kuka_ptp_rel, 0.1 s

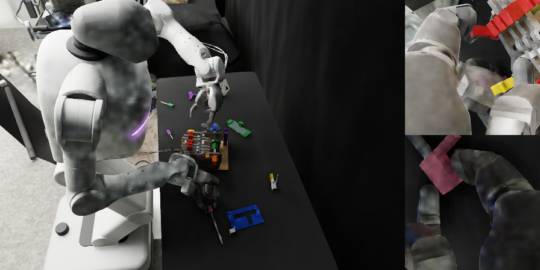R joints -1 -15 74 103 124 36 17, 357 -240 12, 12 -67 -73, -98 -19 1, 22, tips -45 -79 196, -43 -110 197, -24 -78 97, -5 -82 91, 16 -87 80. L joints 85 -44 -6 93 -71 38 1, 345 74 191, -66 -20 -72, 73 -42 -55, 48, tips -50 67 199, -48 124 199, -25 77 99, -5 79 94, 14 83 85. Camera 259 -829 1058, 8 68 -73, 99 -12 0

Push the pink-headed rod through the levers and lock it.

R: GRIP(0.0)
R: SET_thumb({thumb_x 3.0, thumb_y -4.8, thumb_z -2.4})
R: SET_index({index_x 2.0, index_y 5.9, index_z -2.3})
L: GRIP(49.3)
